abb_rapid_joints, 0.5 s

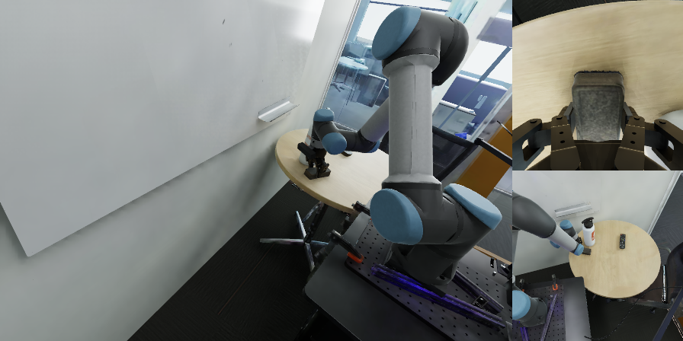R joints -223 -49 117 -162 -104 249, 316 453 25, 23 -10 -97, 38 93 -1, 44. Camera -681 169 625, 71 42 -56, 61 -77 20
MoveAbsJ [-222.6,-49.4,116.7,-162.4,-104.0,249.1], vmax, fine, tool0;
g_MoveTo 43.9;

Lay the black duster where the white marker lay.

MoveAbsJ [-222.4,-53.7,120.3,-161.6,-104.0,249.3], vmax, fine, tool0;
g_MoveTo 3.8;
